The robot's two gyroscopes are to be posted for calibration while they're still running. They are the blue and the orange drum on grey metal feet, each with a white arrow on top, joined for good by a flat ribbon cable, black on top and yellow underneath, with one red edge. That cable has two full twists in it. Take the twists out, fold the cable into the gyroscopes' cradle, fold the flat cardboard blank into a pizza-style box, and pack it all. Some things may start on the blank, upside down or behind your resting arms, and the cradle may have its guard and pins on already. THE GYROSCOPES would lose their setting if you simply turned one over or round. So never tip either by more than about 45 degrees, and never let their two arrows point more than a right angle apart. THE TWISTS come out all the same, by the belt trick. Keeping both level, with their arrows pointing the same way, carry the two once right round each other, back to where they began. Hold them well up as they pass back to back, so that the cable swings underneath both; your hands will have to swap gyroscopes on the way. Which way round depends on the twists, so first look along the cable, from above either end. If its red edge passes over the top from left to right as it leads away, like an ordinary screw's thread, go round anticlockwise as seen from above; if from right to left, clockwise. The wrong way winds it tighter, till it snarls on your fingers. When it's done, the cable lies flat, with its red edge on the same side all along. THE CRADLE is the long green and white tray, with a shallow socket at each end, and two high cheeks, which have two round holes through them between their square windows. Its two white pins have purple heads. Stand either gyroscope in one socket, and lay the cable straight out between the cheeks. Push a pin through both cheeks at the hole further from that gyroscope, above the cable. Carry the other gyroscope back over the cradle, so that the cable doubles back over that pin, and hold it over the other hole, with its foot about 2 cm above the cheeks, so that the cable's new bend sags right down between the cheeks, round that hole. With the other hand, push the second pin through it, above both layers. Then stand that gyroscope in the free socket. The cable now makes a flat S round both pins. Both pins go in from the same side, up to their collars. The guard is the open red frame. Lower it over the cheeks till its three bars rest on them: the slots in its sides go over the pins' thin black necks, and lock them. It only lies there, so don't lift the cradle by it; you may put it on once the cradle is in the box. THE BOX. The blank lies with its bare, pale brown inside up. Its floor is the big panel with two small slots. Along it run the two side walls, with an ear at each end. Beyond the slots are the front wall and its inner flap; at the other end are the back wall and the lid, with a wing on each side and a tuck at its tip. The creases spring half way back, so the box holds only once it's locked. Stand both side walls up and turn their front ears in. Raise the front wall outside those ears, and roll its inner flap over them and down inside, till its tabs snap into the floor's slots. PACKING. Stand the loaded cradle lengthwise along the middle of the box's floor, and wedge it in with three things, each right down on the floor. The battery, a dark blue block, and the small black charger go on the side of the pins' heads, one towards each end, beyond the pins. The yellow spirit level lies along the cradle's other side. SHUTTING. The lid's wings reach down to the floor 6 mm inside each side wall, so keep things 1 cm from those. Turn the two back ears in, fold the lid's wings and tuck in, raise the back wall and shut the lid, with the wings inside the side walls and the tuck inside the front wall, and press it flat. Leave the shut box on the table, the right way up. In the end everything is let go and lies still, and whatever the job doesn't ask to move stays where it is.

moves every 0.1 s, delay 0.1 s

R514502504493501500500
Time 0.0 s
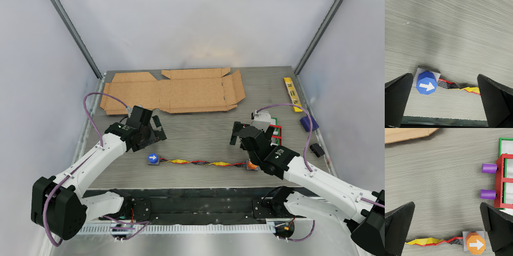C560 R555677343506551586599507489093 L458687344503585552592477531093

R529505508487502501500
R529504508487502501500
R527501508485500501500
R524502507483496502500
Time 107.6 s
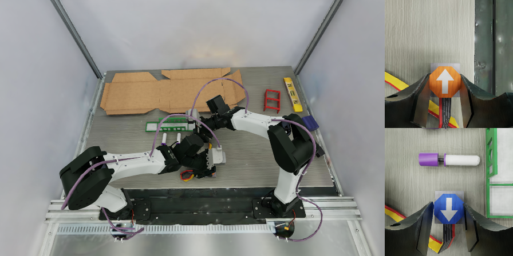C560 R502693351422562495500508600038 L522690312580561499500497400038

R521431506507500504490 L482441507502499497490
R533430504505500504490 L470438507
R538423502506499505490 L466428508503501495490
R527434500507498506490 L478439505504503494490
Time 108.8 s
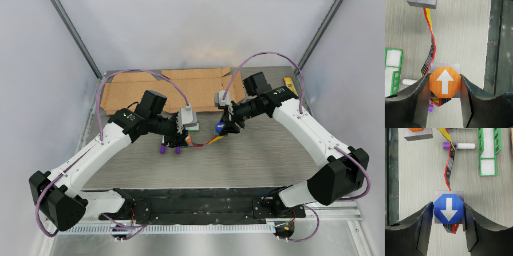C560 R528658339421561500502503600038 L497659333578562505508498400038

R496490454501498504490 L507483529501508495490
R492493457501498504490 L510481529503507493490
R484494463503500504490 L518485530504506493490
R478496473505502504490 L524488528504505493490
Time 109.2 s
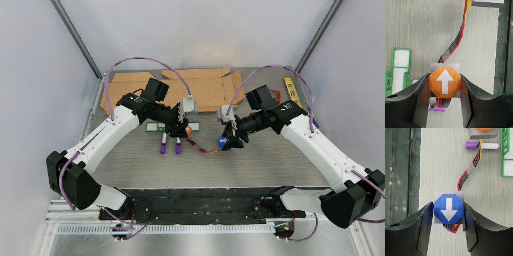C560 R526659324421561494497507600038 L498662342577563501506495400038

R477500481505503503490 L527487526504505492490
R473505487505505503490 L532492526506504492490
R470507495506506504490 L537495522506504491490
R471506500507506505490 L537493517506504491490
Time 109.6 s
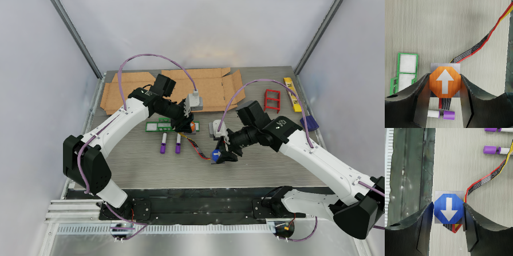C560 R519666314423563491495508600038 L503668348577564499505493400038

R469508505507506506490 L538499515506503492490
R467509511508507507490 L536503514506502492490
R467510513508506508490 L533504512506501493490
R468517513507506507490 L531514510505500494490
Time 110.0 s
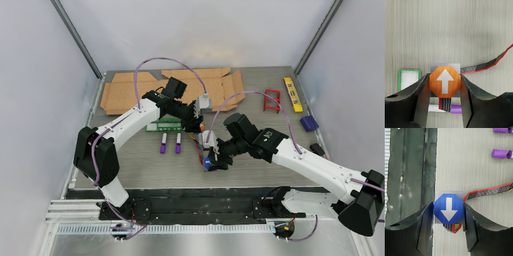C560 R512674311423564492495508600038 L513673351579561498501495400038

R469519515507506507490 L528523509504499496490
R470515515507505508490 L524523509504499496490
R470517515507504508490 L523525509504499496490
R471518515508504509490 L523524510504499495490
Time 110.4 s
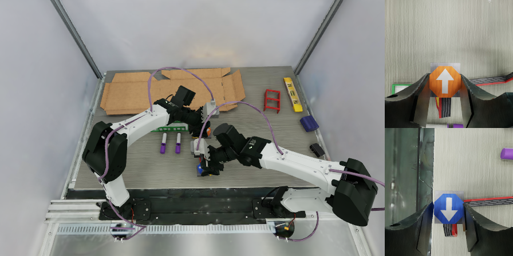C560 R507686310424565492497509600038 L519685351579562498501494400038

R472516514508504509490 L522521511505499495490
R476515513508504509490 L519520510505500495490
R477508515508504510490 L515516509505500495490
R479504516508504510490 L512512508504500495490
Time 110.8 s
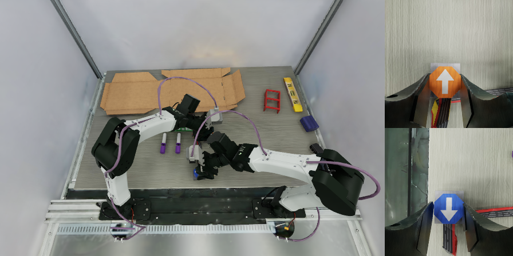C560 R504698310425565493497508600038 L523696352579561499502496400038

R481498515508503510490 L511507507503500496490
R484497513507503509490 L510504507503500496490
R488498512506503507490 L509501506503500496490
R490499512505503506490 L508500505503500496490
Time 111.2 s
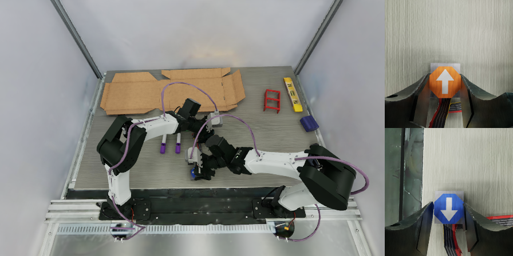C560 R501701311422562494497506600038 L524701352580561499502496400038

R491500511505503505490 L507500504503501497490
R494502510505503504490 L507500504503501497490
R496505510504504503490 L507500504503501497490
R498506509504504502490 L506503503502501497490
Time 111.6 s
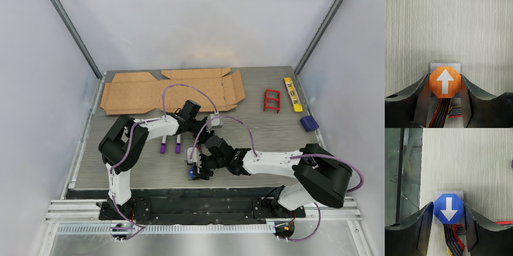C560 R500702311420559494497505600038 L524702353580560500502497400038

R499506510504504501490 L505502502
R500506510504504500490 L504502500
R501504511504504499490 L502502499
R502504510504504499490 L502502499
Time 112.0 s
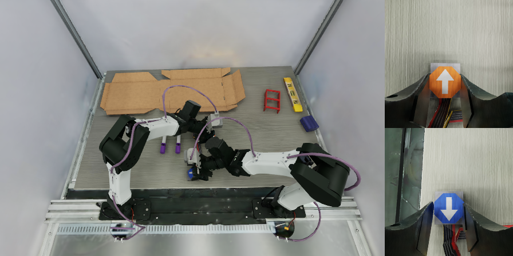C560 R498702311418557494496505600038 L525703354581558501502499400038

R503504510503504498490 L501502498
R503504509503504498490 L501502498
R503504509503504498490 L502502498
R503504509504504498490 L502502498
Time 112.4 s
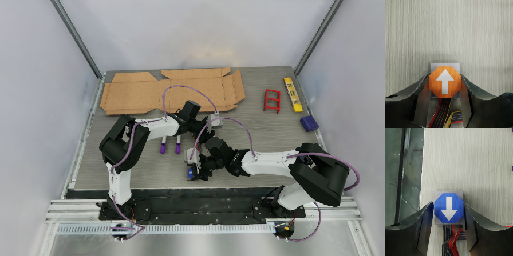C560 R498702311418557494496505600038 L525703354581558501502499400038

R503504509503504498490 L501502498
R503504509503504498490 L501502498
R503504510503504498490 L501502498
R503504509503504498490 L501502498
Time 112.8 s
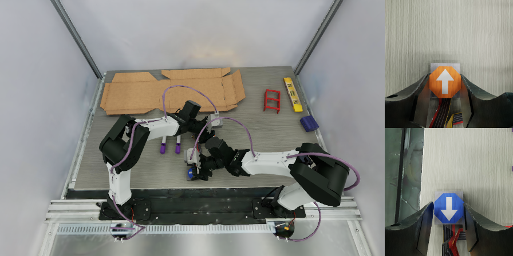C560 R498702311418557494496505600038 L525703354581558501502499400038

R503504509503504498490 L501502498
R503504509504504498490 L501502498
R503504509503504498490 L501502498
R503504509503504498490 L501502498
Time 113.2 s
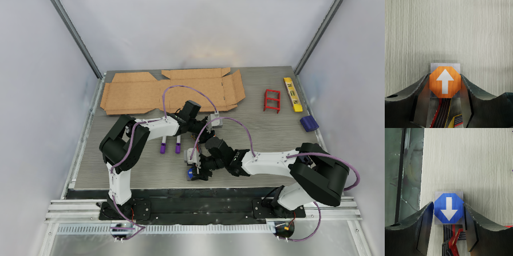C560 R498702311418557494496505600038 L525703354582558501502499400038

R503503510503505498490 L501502498
R503503509504504498490 L501502498
R503503509504504498490 L501502499
R503503510503505498490 L500501498
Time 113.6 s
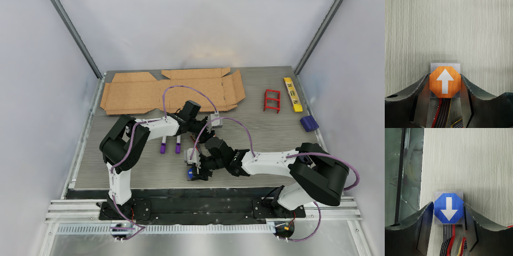C560 R498702311418557494496505600038 L525703354582558501502499400038

R503503510503505498490 L500502498
R503503510504504498490 L500502498
R503503510504504498490 L500502498
R503503510504505498490 L500502498
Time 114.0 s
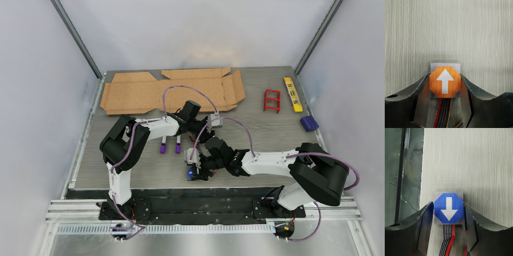C560 R498702311418557494496505600038 L525703354582557501502499400038

R503503510503505498490 L500502498
R503503510503505498533 L500502498499500501533
R503503510503504498533 L500502498499500501533
R503503510504504498532 L500501498499500501531
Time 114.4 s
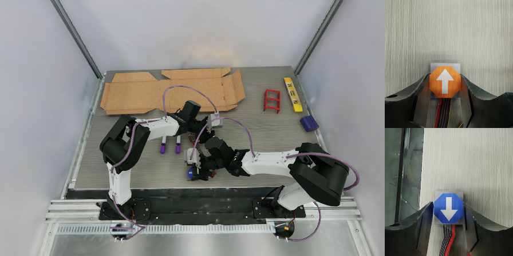C560 R499703312419558495497505600067 L525704353581558500502498400067

R503501509503504499500 L499496501
R502500508503504499500 L499492502
R502500508503503500500 L499491503
R502500508503503500500 L499491503
